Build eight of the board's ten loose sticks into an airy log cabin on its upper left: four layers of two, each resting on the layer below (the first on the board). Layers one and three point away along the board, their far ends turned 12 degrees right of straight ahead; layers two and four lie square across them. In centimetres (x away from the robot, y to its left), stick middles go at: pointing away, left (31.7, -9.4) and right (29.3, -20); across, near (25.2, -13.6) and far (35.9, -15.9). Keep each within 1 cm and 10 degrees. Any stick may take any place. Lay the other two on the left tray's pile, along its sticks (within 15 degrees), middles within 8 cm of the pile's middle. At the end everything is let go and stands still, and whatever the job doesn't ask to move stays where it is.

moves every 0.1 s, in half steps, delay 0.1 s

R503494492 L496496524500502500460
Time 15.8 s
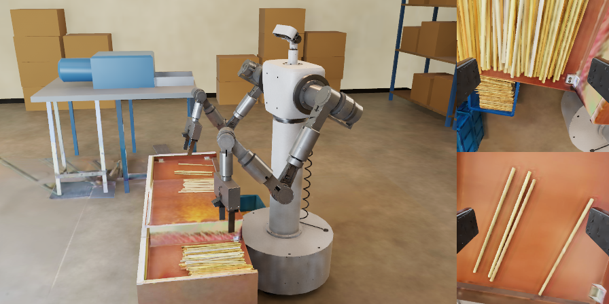C520 R448700804474596490469501595094e504684840 L502695593500600497467503594094e554669609

R502486488 L491492543500502500460
R507480475499504502500 L482488581502504501460
R508476465497508501500 L475484610502506501460
R513474452496508499500 L474488625502510501470
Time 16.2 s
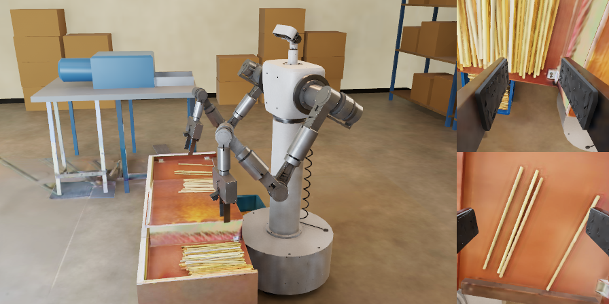C520 R450697799474596490472502596094e502684834 L499693610501600497471503596026e550669618

R518472443496510499500e473488452 L473492628502510501487
R521472435496514501500e478488448 L472494630502510501500
R522476432496514501500 L474496633502512501500e477492560
R523482430496514501500 L474500633502514501500e478488549
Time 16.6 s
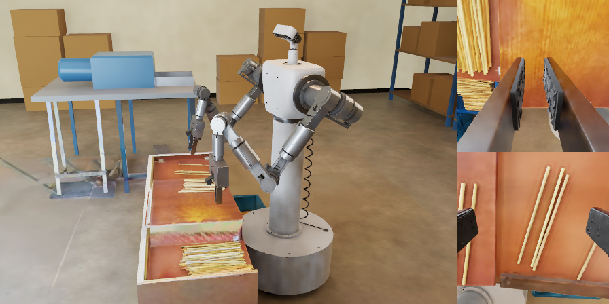C520 R456692785475596489481506598094e500682822 L493690639500600498478502598014e543667636

R523484430494514500500 L472504630503514499500
R523490430494514500500 L472506630503512499500
R523494430496514501500 L474506631502514501500e478480549
R520500437496510499500 L474510631502512501500e476476538
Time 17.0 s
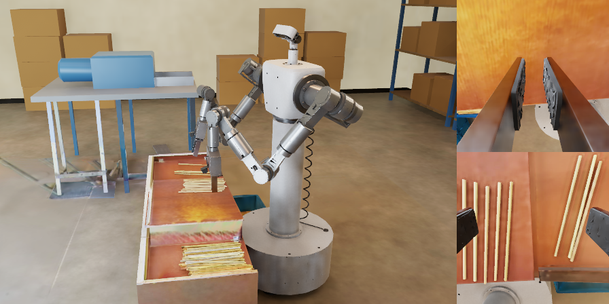C520 R462690770475596488492510599094e502682809 L488692668501600499489501599014e539664649

R517504447498508499500 L477516630501512498500
R512506460497506501500e513500481 L474518625503510499500
R508508471e510502491 L476520621502508501500e461456507
R502510482499502502500 L483520589502506501500e463458491
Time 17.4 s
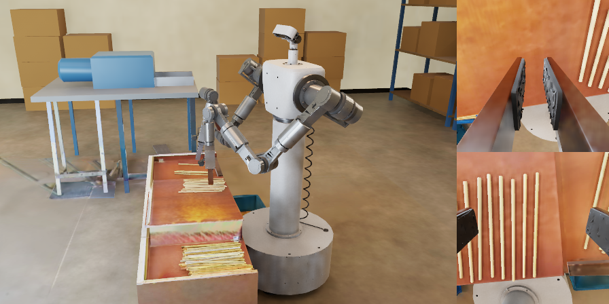C520 R465691760475596487496513599094e506681802 L484695692501600500496501600014e535659656

R500508487 L485518559
R498506493 L490516533
R497504497500502500500 L495512520500502500500
R496502499 L497508509
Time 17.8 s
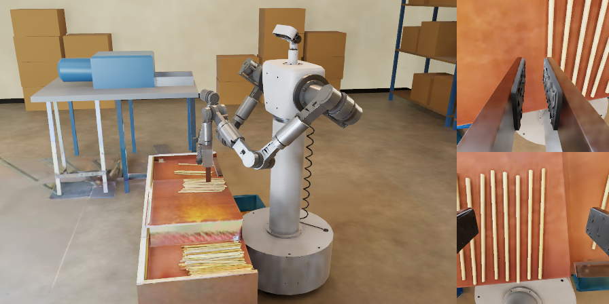C520 R466693758475596487497513599094e508682801 L481699704501600499499501600014e530653656

R496500501
R495498502
R495498502
R495498502
R496500501
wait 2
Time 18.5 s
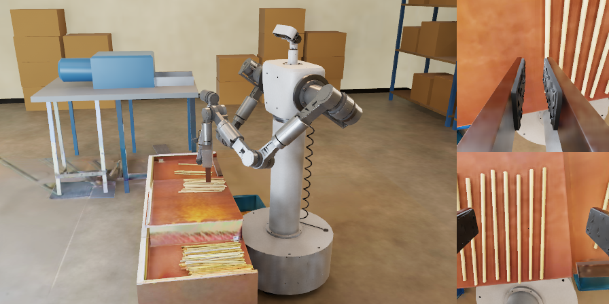C520 R466693757475596487498513599094e509682801 L481699704501600499499501600014e529652656

hold
R513514505501500498460 L505506510
R527528508501500496460 L512512521
R545554510501498479460 L515524535498500499500
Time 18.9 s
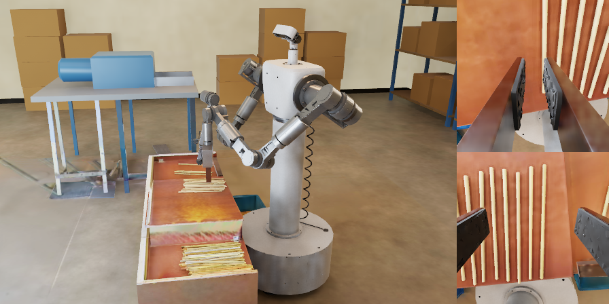C520 R468695758476596487498513599066e510683802 L481700706501600500499500600014e529652656

R559574513501496462460 L518534545494500500500
R549574511501498467471 L514536533
R537568505501498473487 L508534520
R521554501499498485500 L505530510
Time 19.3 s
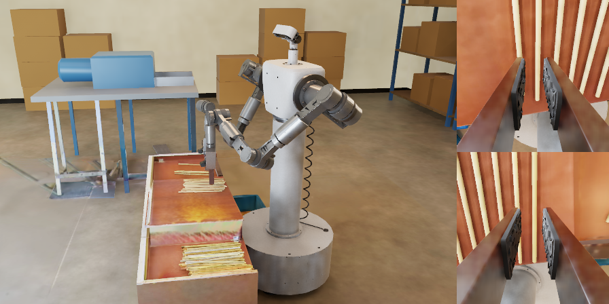C520 R478709760498599488499512599016e518687805 L484706713501600497499503600014e528650657

R507538498 L503522503
R505526498 L502516501
R503516499 L500512500
R500508500 L500506500
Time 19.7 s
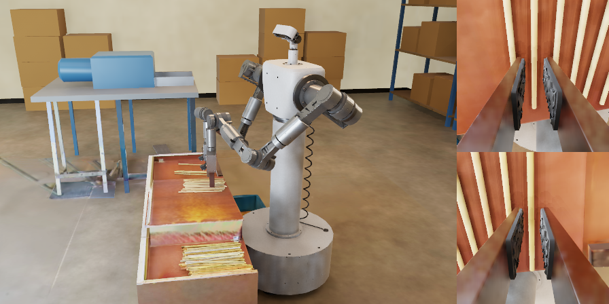C520 R480717760502599487500513599013e523688807 L485710714501600497498503600014e528651657

hold
hold
hold
R501510498 L500512500
R499518496 L500524500
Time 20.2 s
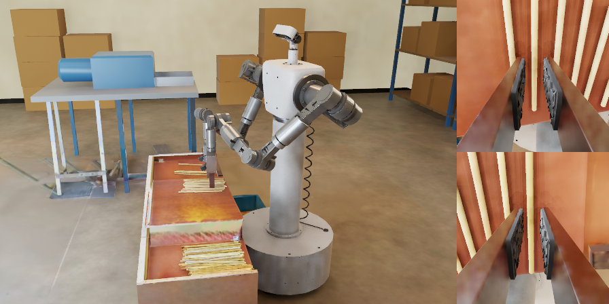C520 R480718760502599487500513599013e523689807 L485711714501600497498503600014e529652657

R501516496 L500522500
R501512496 L502516501
R501508498500500500487 L502508501498500499486
R500504500500500500487 L500502500498500499486
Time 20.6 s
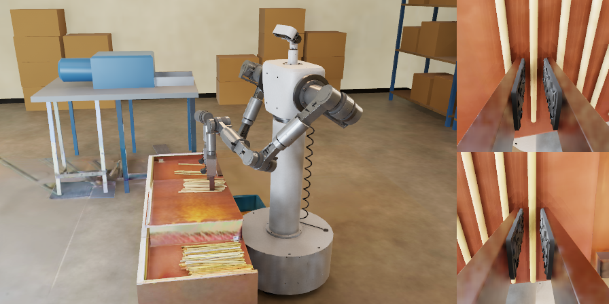C520 R480721759502599487500513599009e525689808 L485715714501600496498504600009e530653658

hold
hold
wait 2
R499486502 L500476500
R499472502 L501452498
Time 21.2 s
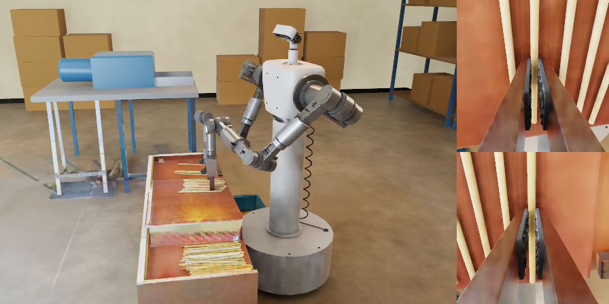C520 R480721759502599487500513599005e525689807 L485715714501600496498504600004e530653657

R497456480 L507436451
R495444460498498499496 L510426408502498501497
R492448433 L513442381e516528427
R491458414497498501496 L515460369500496500497e527534425
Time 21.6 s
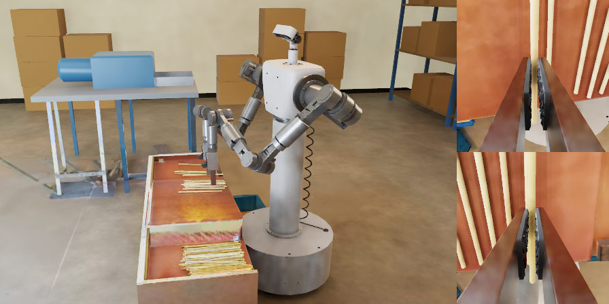C520 R479710751503599487499513599005e519685799 L487699698500600497498503600004e530653645

R494466404496496501496 L518470366502494501497
R493472402494496500496 L518476362502496501497
R493476402494494500496e473468452 L518480360500494500497
R493478402496494501496e469466457 L518482362e535514413
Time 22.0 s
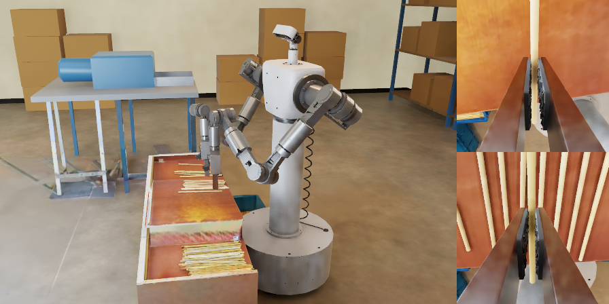C520 R478705733503599484496517599005e515679786 L491695672501600498495502600004e534658628

R491482401495494502496 L518486362500496500497e540510412
R493484400493496502496 L518490362502494501497
R496486399494496500496 L519494358500494500497
R494488398496496501496e467456461 L519496358500494500497
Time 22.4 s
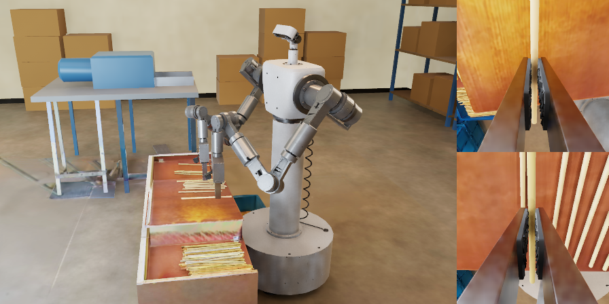C520 R476701709504598479492521597005e510670775 L494692638500600498491502600004e544658605

R493490400496496501496e461454467 L518500360502494501497
R491492401496494501496 L520506361500494500497
R493496402496496501496 L520514361500494500497
R495500402496496501496 L519520363
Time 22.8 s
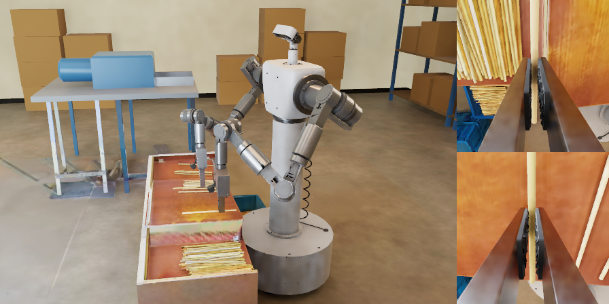C520 R475701687504597476489524597005e505660766 L498693608500600499488501599004e557656586

R496508416e475452468 L519538369500496500497
R496512428497498501496e459454483 L517554374500494500497e569502457
R495518449 L515572412e555516482
R495522466 L509584450
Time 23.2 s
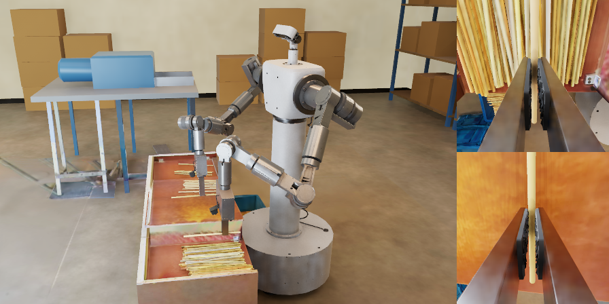C520 R475703672504597475487526596005e501651760 L501702585500600500485500599004e569655575

R499522480 L506570477
R499520491 L503552492
R501516496 L500534500
R501510498 L500520500
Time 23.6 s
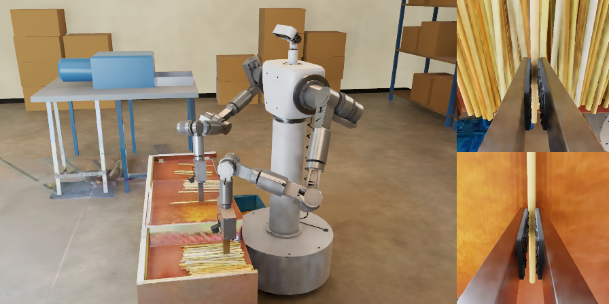C520 R474707669504597475487526596005e498648759 L502715580500600500485500599004e575658575

R500506500 L500510500
hold
hold
hold
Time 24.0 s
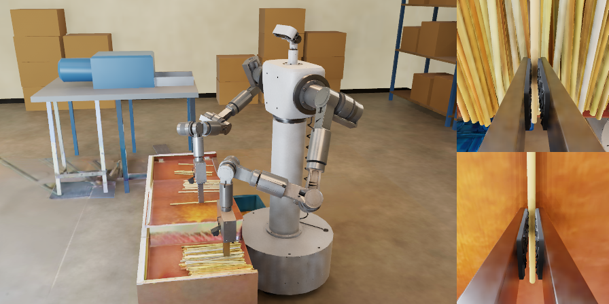C520 R474708668504597475487526596005e498649760 L502717580500600500485500599004e576659576

R497500501 L500500500500498500514
R495500502 L500500500500498500510
R497500501500500500514 L499476502
R499500502500500500509 L499454502
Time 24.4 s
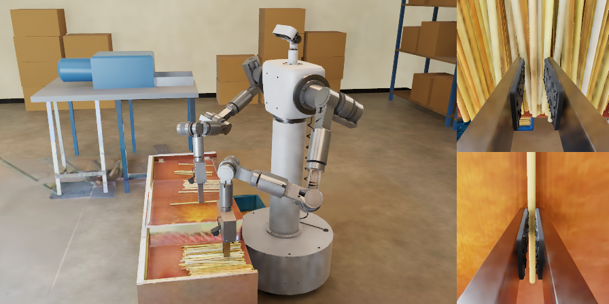C520 R474708669504597475487526596013e498649760 L503717580501600500485500599014e574658576

R500488506 L496428528
R499474510 L492406552500502500500
R502470535 L484424586
R504470561502502501500 L480448614497504501500
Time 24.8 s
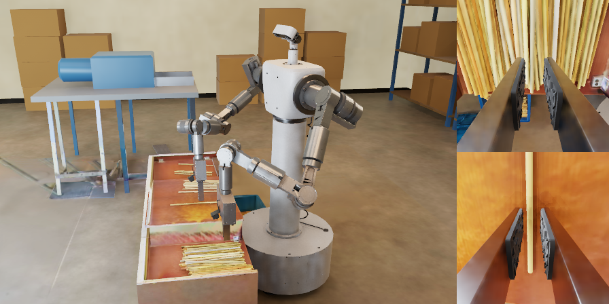C520 R474705671504597475487526596013e497650761 L501701588501600500485501599014e568656578

R504482584504504499500 L478468626
R507494598 L478482628498504499500
R507502605504504499500e486552569 L479490630498506499500e436524596
R507506605507506498500e486546569 L478496632e443524601
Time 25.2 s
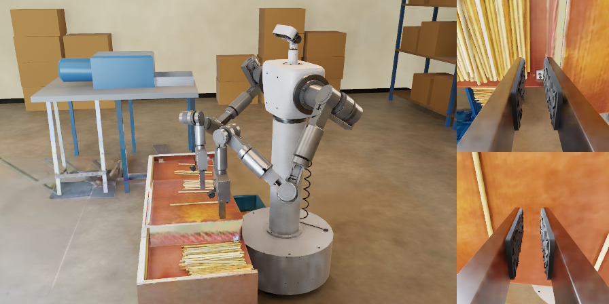C520 R476701692504597477490523597013e495661774 L497695618501600498488503599014e553659595

R507510605506504500500 L479502635500504500500
R508512603506504500500 L480504633498506499500
R510514603507506498500 L479506630
R510514601506506500500 L479510630498504499500
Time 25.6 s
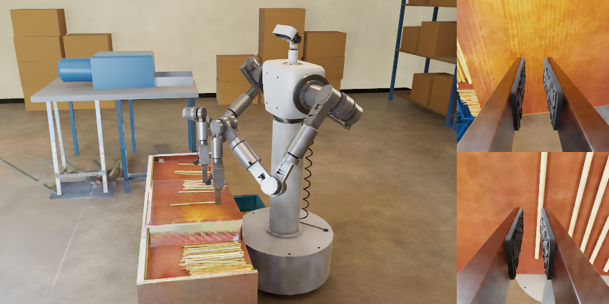C520 R477702711503598481492519598013e494669786 L493696644501600497491503600014e543662613

R509518601506506500500 L481512631
R509520601504506499500 L481514631497504501500
R509520599504504499500 L481516631
R510524597504504499500 L481518631498504499500
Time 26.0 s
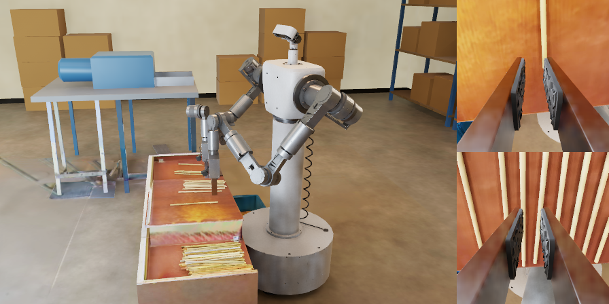C520 R479706735502599485497515599013e497677802 L488699675501600494494506600014e535660636

R508526586504504499500 L480522627
R507526575 L481524623500502500500
R506526555 L486526605
R505528540 L488528587500502500500
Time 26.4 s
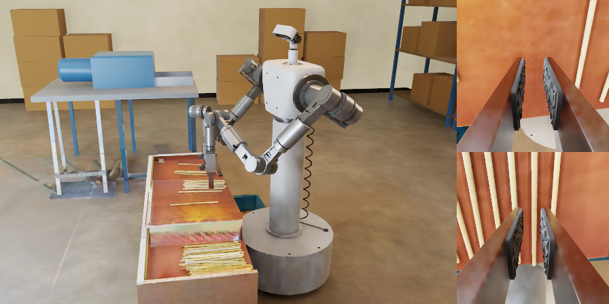C520 R481712751502599487499513599013e500682815 L484704700501600493496507600014e531656653

R502526524 L492528557
R500522511 L494526530
R501516503 L497518514
R500512500 L499514502
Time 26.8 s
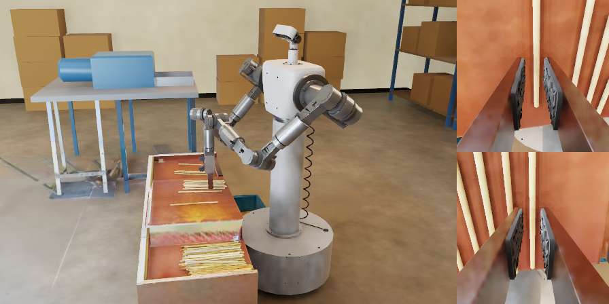C520 R481716754502599486499514599013e502684820 L483710709501600493497507600014e529652657

R500506500 L500508500
hold
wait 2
R500510500 L500510500
R500518500 L500518500
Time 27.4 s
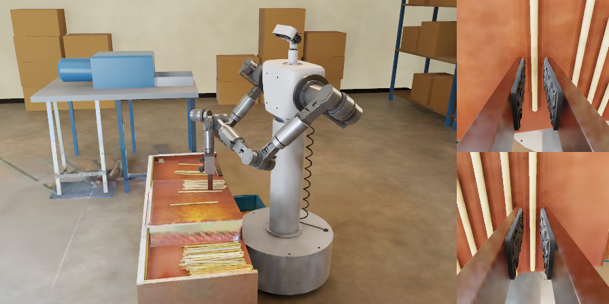C520 R481717753502599486499514599013e503685821 L483711709501600493497507600014e529652657

R500516500 L501518498
R501514498 L501514498e512514508
R500508500502500501486 L500508500500500500486e509510510
R500502500502500501486 L501502503500500500486
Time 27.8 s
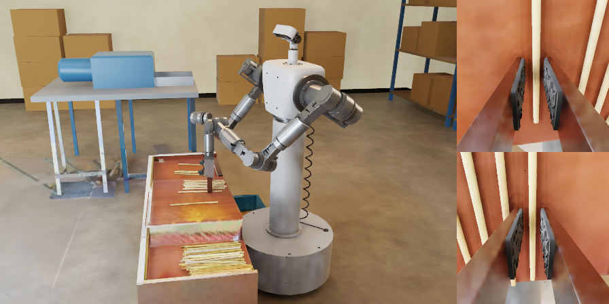C520 R481720753502599487499513599004e504685822 L482715708501600492497508600004e531654657

hold
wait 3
R500482500 L501478498
R500466500 L501456498
R499452468496500499497 L506438460
